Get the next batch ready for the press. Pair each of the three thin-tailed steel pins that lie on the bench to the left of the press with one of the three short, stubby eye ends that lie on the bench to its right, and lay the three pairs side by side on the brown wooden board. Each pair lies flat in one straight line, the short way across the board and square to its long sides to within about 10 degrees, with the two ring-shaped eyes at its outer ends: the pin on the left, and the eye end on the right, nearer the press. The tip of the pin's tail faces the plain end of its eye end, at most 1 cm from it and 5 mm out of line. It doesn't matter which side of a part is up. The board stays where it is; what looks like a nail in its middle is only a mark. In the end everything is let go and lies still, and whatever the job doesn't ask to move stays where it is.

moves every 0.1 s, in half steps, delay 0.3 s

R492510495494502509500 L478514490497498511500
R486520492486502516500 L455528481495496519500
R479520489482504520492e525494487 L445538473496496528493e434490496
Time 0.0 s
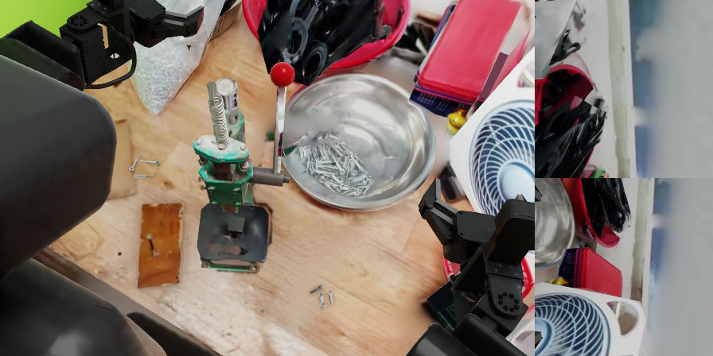C565 R570665319520527594598502479107e501661206 L462661407559524577579502439107e385663293

R479522489481506523492e532492487 L443544469496494531493e431486498
R482518490485502514494 L463534474499498524495
R479524489483504518494 L469540470498498527495
R474532488477506524495 L465550466498496534500
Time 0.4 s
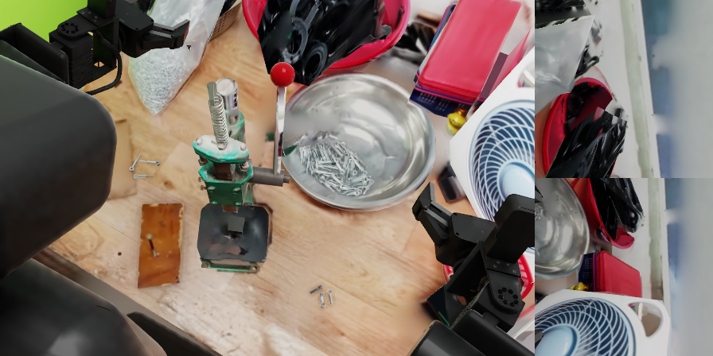C565 R566671317517541589596514475101e503661206 L452668403550536578580514442102e378662292

R483512496488504515500e515500509 L480532475499498522500
R485514495488506515494e513502513 L484534474499498522494
R478536483478510521495 L477548467498496532495
R467538485474512523492 L482558459497498537493
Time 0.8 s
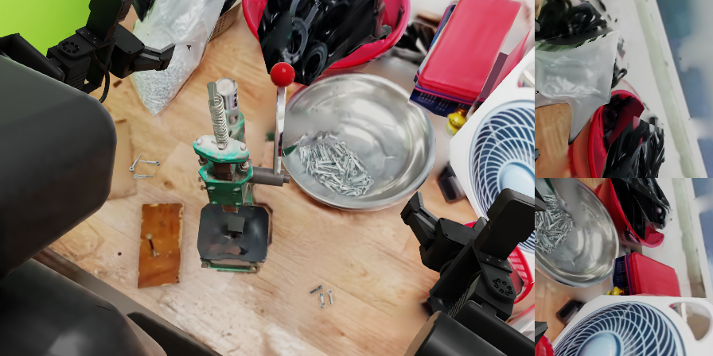C565 R561676315513554583592523470095e505661209 L446676397541545579578528444097e371660292

R467536488474512523494 L487556461498498539495
R465538489476512522492e539494509 L493554462498500539493
R469550477470514523494 L496554463497500537495
R462562472465518524492e530494503 L497554464494502536492
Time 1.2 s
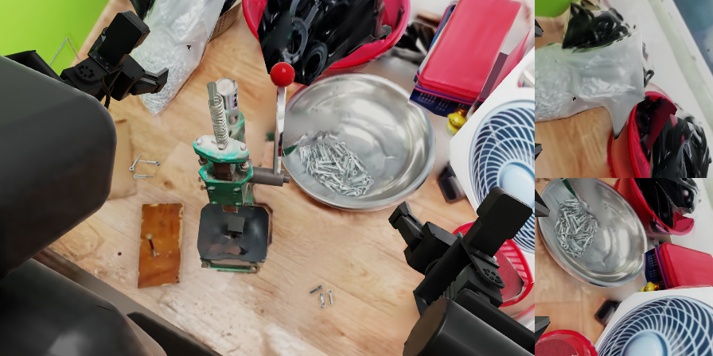C565 R554685311509570571585531458086e507662214 L441686391525555580570546446090e370659292

R455568469462520526494 L498554463492502536494
R465550477472514520500 L500528481497502521500
R459550483474512519500 L505526481493504519495
R454554486474514516500e504498488 L497538476491504527495
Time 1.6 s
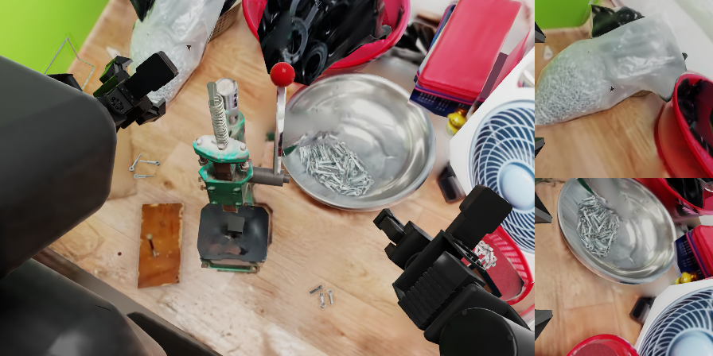C565 R549694307507582556577532444077e510661216 L439698383509563577555561444081e372659296

R464538494483510511500e519492470 L503530482492504521500
R461546479478506506500 L502530480488506519500
R455554481475510509500 L499538475483508522500
R459542490482508509500e504496488 L500538469484506519500e550520460
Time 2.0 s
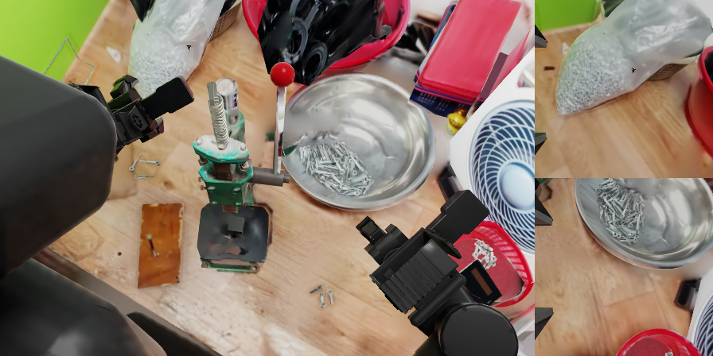C565 R542703305502591542567530432076e510662217 L438705378500568573544566439076e376660299

R460538492484508508500e513494483 L501546460476508522500e545514474
R458550481475510506500 L502554454467512523500
R462536488484506505500 L502534473481508514500
R465530493488506503500e505498492 L497522488483508511500
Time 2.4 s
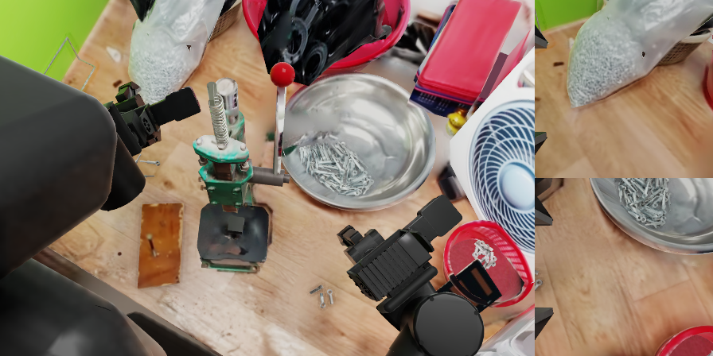C565 R535711302501596529561522424076e510661215 L437711375495575566534564430076e382661297

R462540488482510502500e509498492 L494532478471512511500e497492530
R453546485478508502500 L487532482470514512500e489488535
R457540487482506502500 L491528485469512507500
R472522496491504501500e512498497 L492514495483508503500
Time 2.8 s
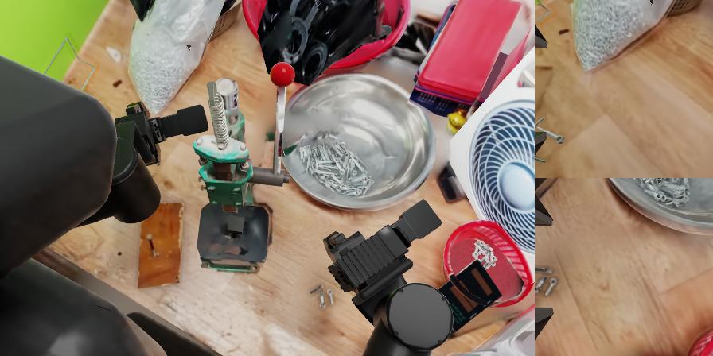C565 R528719300500599516554514417076e509661214 L437719368492586550522551417076e384661299

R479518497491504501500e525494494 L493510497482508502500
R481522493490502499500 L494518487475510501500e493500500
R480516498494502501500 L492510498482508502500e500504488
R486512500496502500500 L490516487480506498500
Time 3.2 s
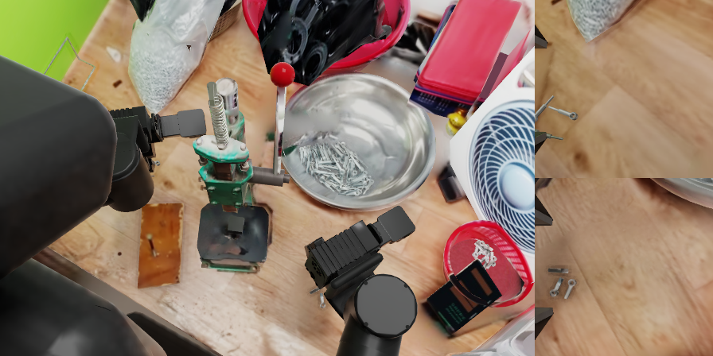C565 R522725298500600507550506414076e508662215 L435724364492594533514534407076e382660304

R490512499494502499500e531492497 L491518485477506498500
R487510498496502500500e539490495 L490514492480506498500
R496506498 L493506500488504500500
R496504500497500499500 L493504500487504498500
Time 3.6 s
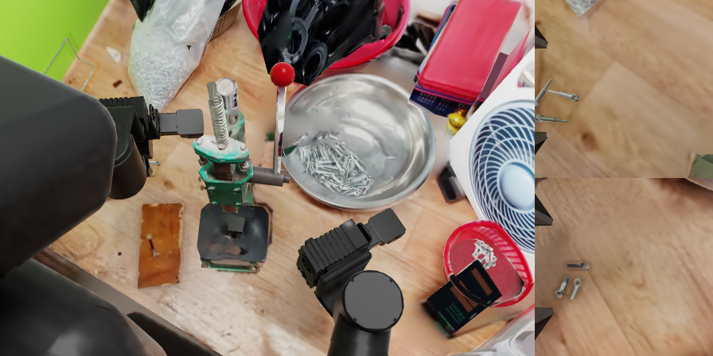C565 R518728297499600502548503412076e510661215 L434727362495598519508519402076e381659304

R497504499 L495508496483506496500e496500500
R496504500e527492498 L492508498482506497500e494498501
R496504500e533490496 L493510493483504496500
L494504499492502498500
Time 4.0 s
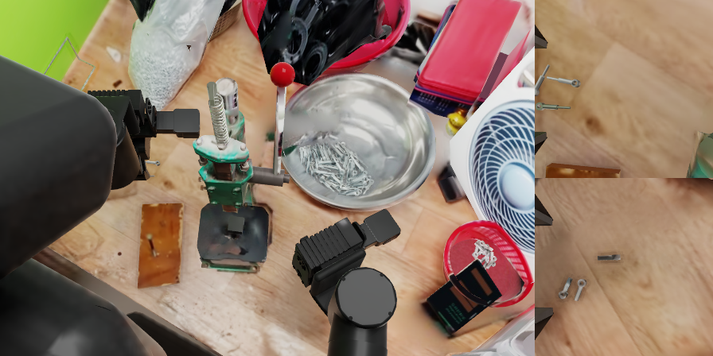C565 R518729297500600501548500412076e514660214 L433728361497600508504509400076e379658306

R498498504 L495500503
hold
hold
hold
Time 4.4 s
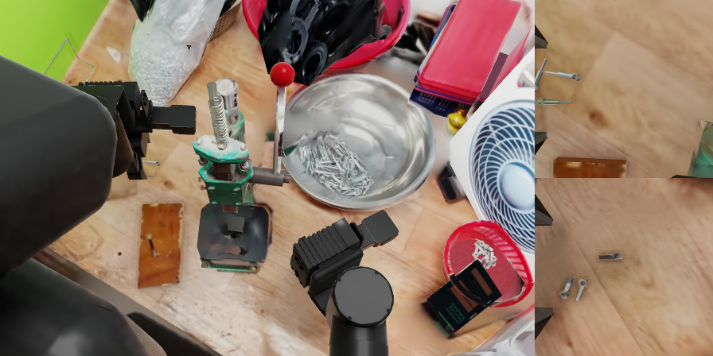C565 R517730296500600500548500412076e517659214 L433729360498600501502501400076e378658306

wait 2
R518506514500498500465 L493512493500500500460
R533512527500498500465 L486522485499500498460
R540512530499498498476 L482526478498500497471
R522506517499498498493 L489516486499498498490
R517508513500498500493e530490514 L494508490
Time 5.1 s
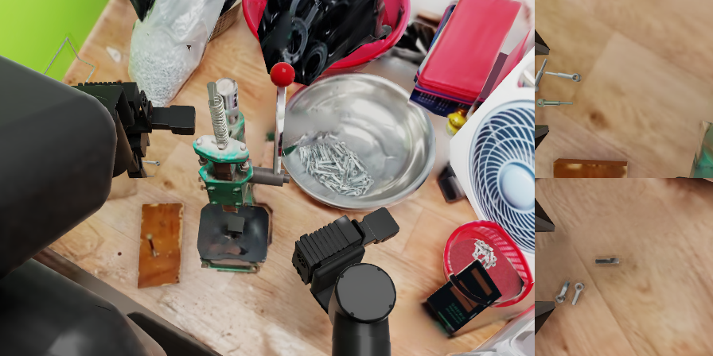C565 R520730299500600500549501413049e519659217 L432731359499600501502501400046e378658305

R516512511500498500494e533488515 L497506495
R522510510 L497506495
R515508509 L499504494
R512508509 L499504494
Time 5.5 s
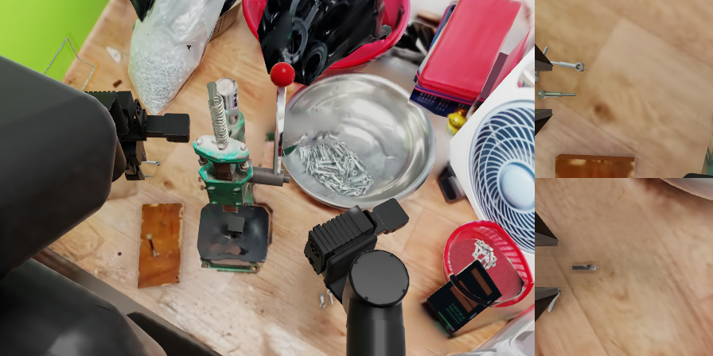C565 R524732303500600501550501413038e523658221 L430733357500600501503501400036e376659303

R511508507 L500504496
R511508507e520490513 L500504496
R510508508498498501500e523490514 L500504496
R511504503 L501504494
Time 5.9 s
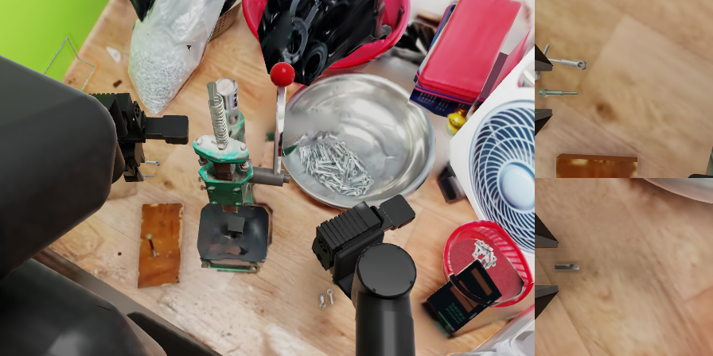C565 R527734305500600501550500413037e526657224 L429734357499600501503501400036e376659302

R506502501 L502502496
L501502497
hold
hold
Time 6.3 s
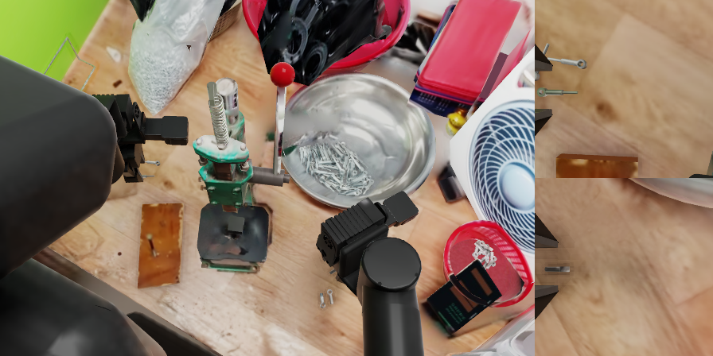C565 R528734306500600500551500414037e529656226 L429734357500600501503501400036e376659302

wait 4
R506502501500500500488 L506504499499500498484
R508506502500502500488 L511506498499500498484
R511506503500504500492 L511508498500500500489
R512506504 L513506499
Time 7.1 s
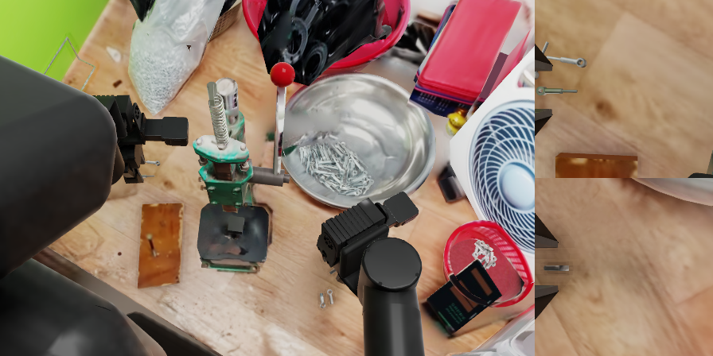C565 R529735306500600500551500414033e529656226 L430735356500600500503500400032e376659302

R510506505 L514504500
R507508503 L508508502
R501512502e511494503 L502512503
R498510501e511494503 L501510502
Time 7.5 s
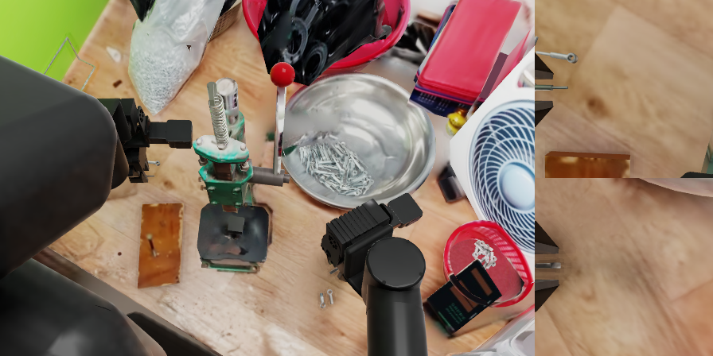C565 R531736306500600500549500413025e529655227 L432736355500600500503500400021e378660301

R503508501 L501506502
R501510502 L501508502
R500510500 L501508502
R498510501 L501508502
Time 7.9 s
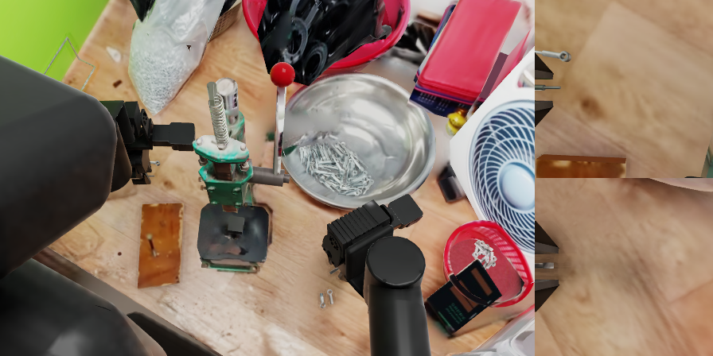C565 R531738307499600500549500413025e531655228 L432739356500600500503500400021e379660301

R498510501 L501508502
R500500500 L500500500
R500500500 L500500500
L500498500
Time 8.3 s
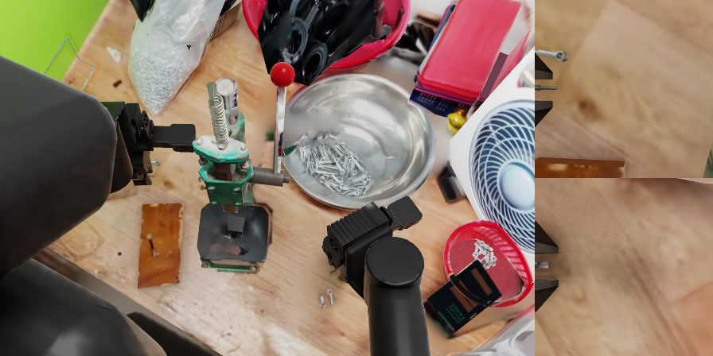C565 R531740307500600500549500413026e531655228 L432740356500600500503500400021e380660301

L499496498
hold
R497504499
R496506498
R500500500
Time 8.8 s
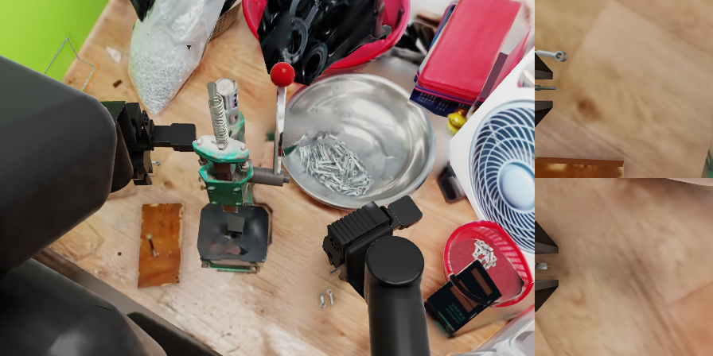C565 R531740307500600500549500413025e531655229 L433739356501600500503500400021e380660301

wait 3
R498496501500496500500 L502502503
R497492502500492500500 L503502505
R499492503500494500474 L503500505500500500479
R502494503502498499474 L504500502501500497479
R501498502502500499486 L503500501499500498489
R501498502500500500495
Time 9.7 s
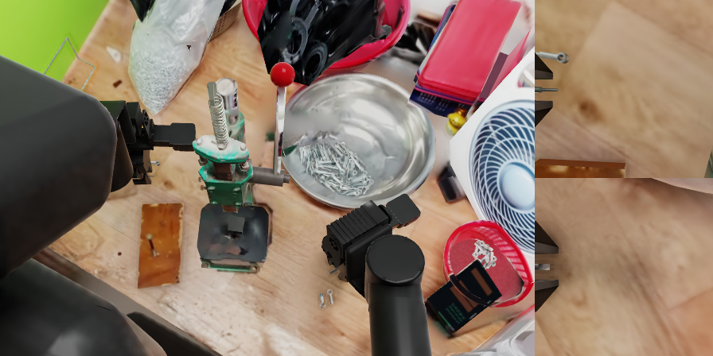C565 R531739307499600500552500415015e531654229 L432739356500600500503500400011e380660301

R500500500500500500495
R500500500500500500495
R500474500 L500474500
R500448500 L500448500
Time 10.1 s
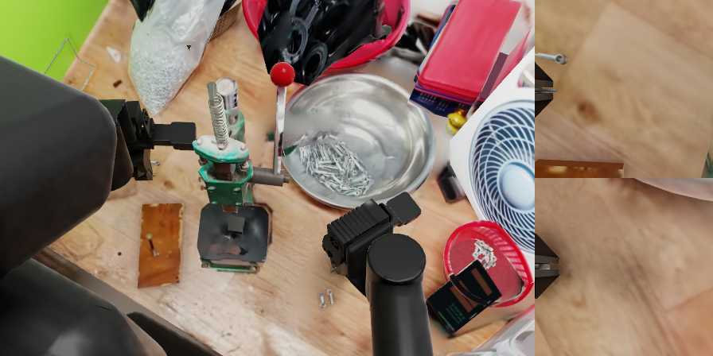C565 R531739307499600500552500415005e531654229 L432739356500600500503500400005e380660302

R502462503 L503462505
R501488502 L503488505
hold
hold
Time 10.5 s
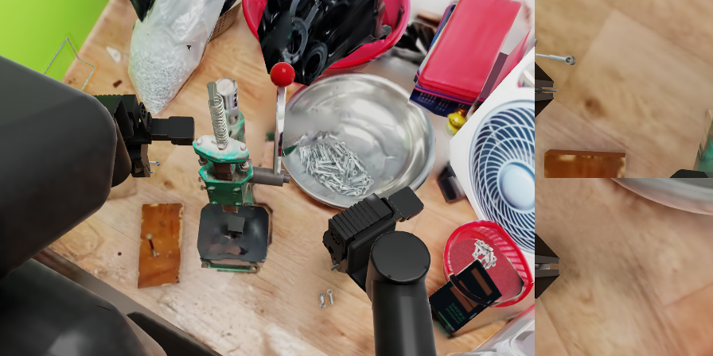C565 R531732308500600500553501415005e532654227 L433733356501600500503500400005e378659302

hold
R474492495506508501495
R446484493513516502495
R425484490514514503495
R423484489514514503495
R426482491514514503495
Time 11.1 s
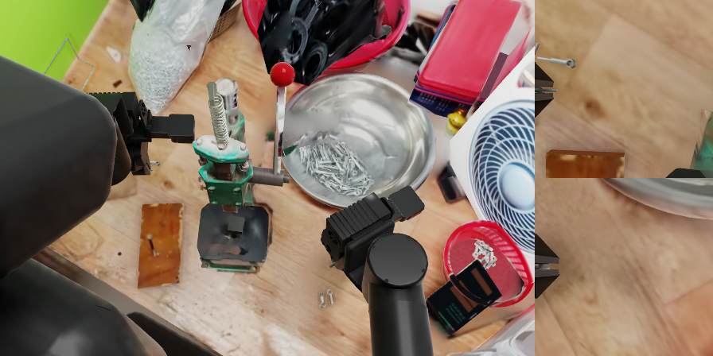C565 R527730308500600505547504412005e529655223 L433733356501600500503500400005e378659303

R425484492515512505495e465508458
R424482495515510505495e463506464
R421484495514508503495
R421486497515510505495
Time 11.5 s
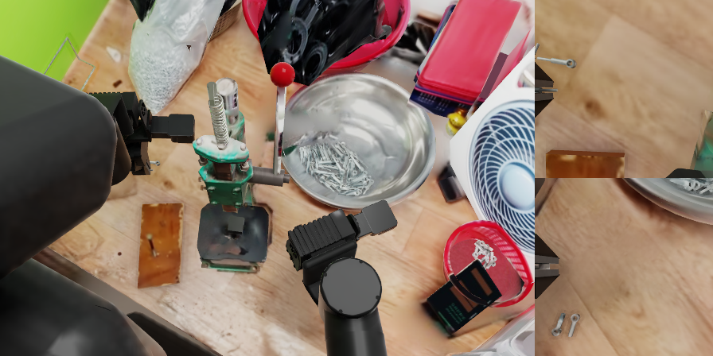C565 R513726307500599516537515408005e520658214 L433733356501600500503500400005e378659303

R419486498516508507495
R420486500514508508495
R420488500514508508495
R419490503517508508495
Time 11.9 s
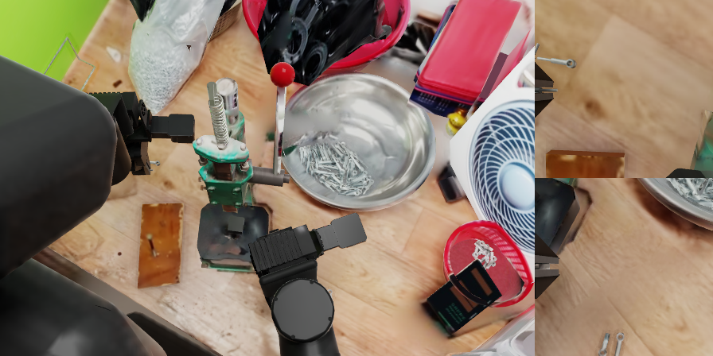C565 R498723307499596527531526408005e512659208 L433733356501600500503500400005e378659303

R419492503515506509495
R420496505515506509495
R420500507517506508495
R420504505515504509495e473498491
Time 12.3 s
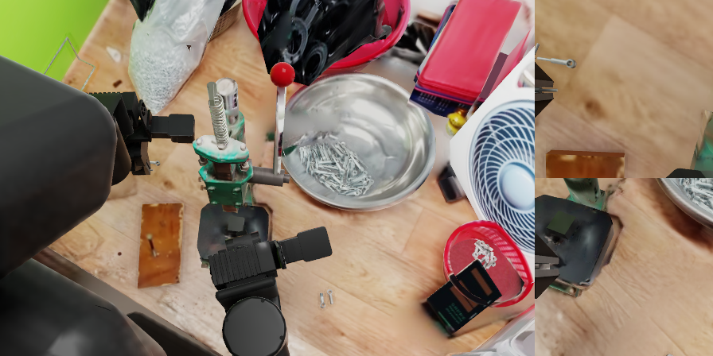C565 R484721308497593538524537410005e502660203 L433733356501600500503500400005e378659303

R422512506516504511495e482500497
R425518511517504513495
R432518512515502512495
R455514504509502506495
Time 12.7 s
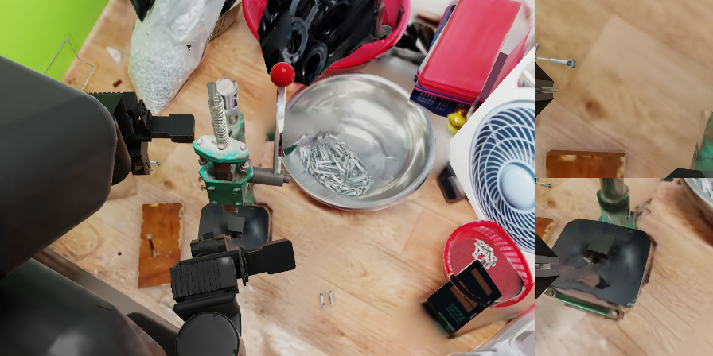C565 R469721311493586550517551415005e494659201 L433733356501600500503500400005e378659303

R468518506508502505495
R470520509509500506495e511506514
R471522506507500507495e519506516
R480516510508498505496
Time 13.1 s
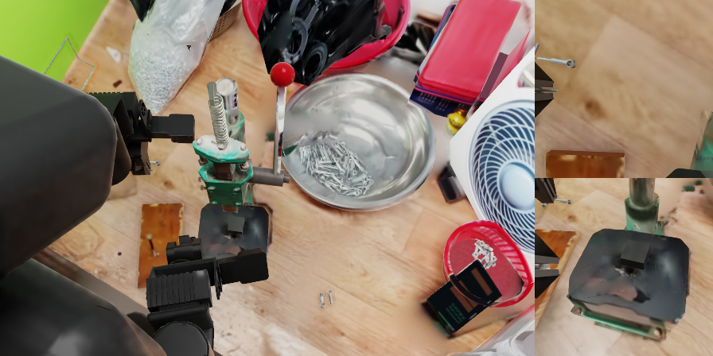C565 R459723313489581558512559420005e491660201 L433733356501600500503500400005e378659303

R483512506507500503496
R487510506506500501496
R484508505504500502496e511504514
R486510504504500502496e517506516
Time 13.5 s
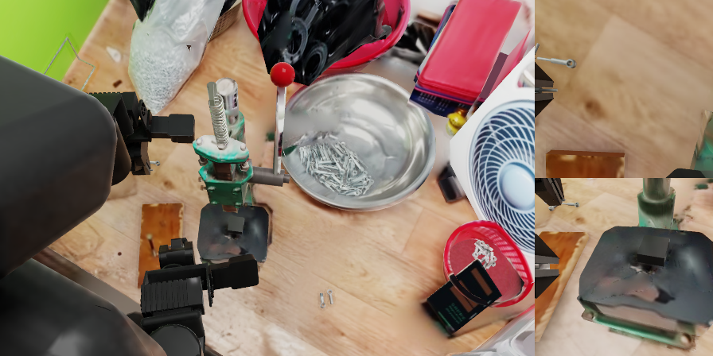C565 R455727315486577562508564423005e492660203 L433733356501600500503500400005e378659303

R488508507506498501496
R490508506
R493504504
R495500503
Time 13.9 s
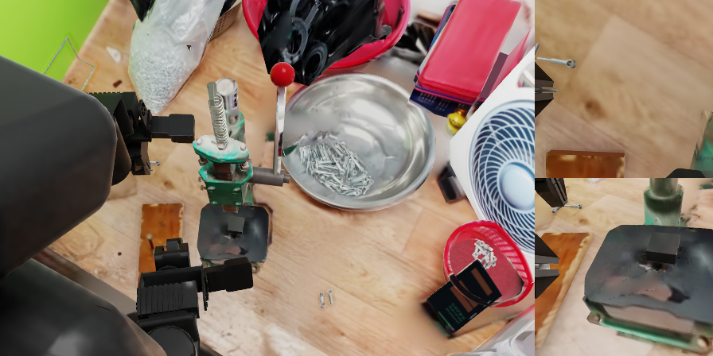C565 R452729315485575565507566425005e493661205 L433733356501600500503500400005e378659303

hold
hold
R487508506502502503496
R477518509500504504496
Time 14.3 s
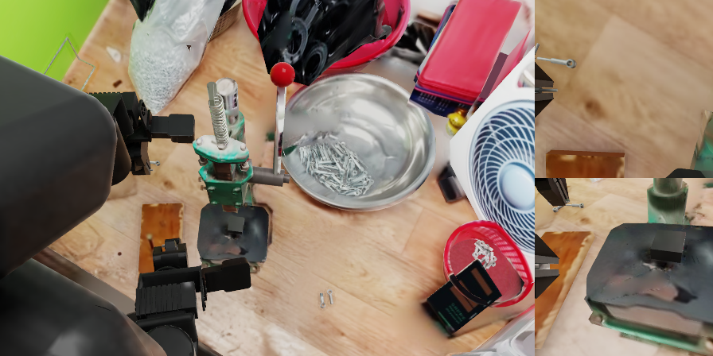C565 R452730315485575565507566425005e492661206 L433733356501600500503500400005e378659303

R483522506
R493518504e510506520
R501514502e520506518
R502512503
R499508503
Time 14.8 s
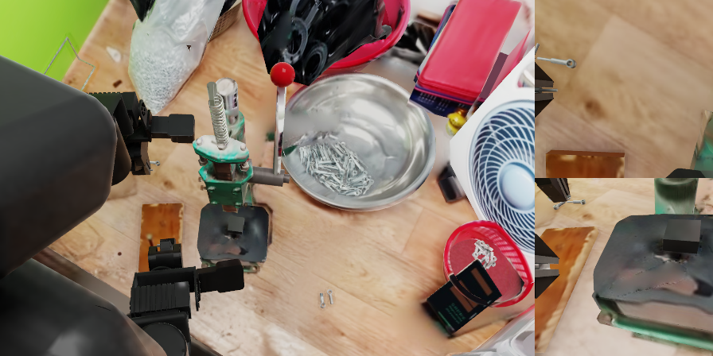C565 R449733316484575565503566425005e490661208 L433733356501600500503500400005e378659303

R500504500
R498502501500500500514
R498502501500500500507e512502509
Re512502509
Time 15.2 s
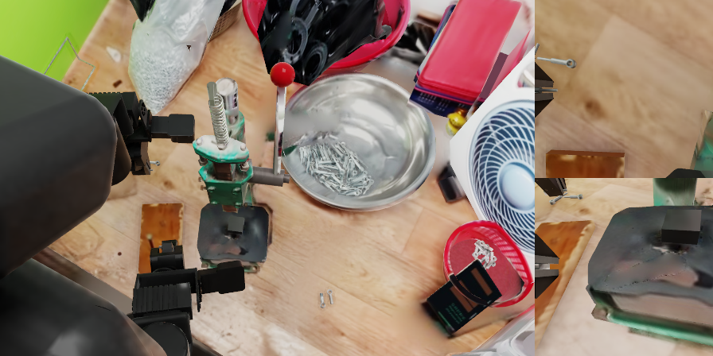C565 R449735317485575565504566425005e492662210 L433733356501600500503500400005e378659303

R501504497
R501504497
R502504496
R503496489
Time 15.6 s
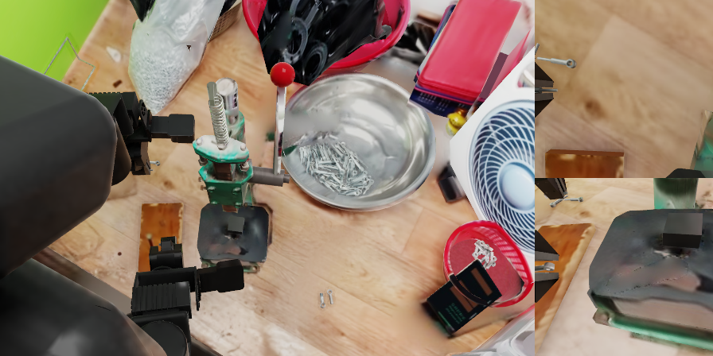C565 R449734317484574565504567426011e493662211 L433733356501600500503500400005e378659303

R504488483
R500480493
R495472508
R495480529
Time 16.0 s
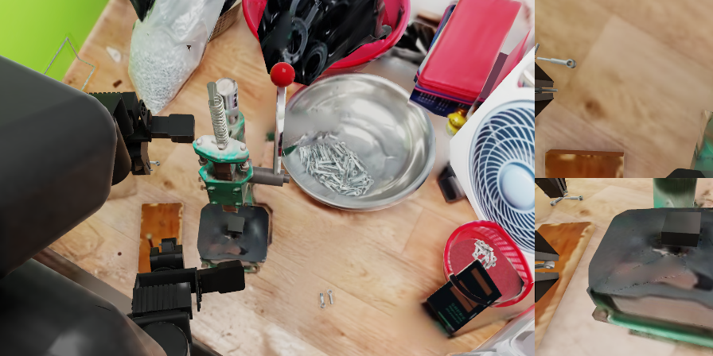C565 R450734315485575565504566425011e493662210 L433733356501600500503500400005e378659303

R492490545e507508542
R496496535e513508539
R499500517
R499504498
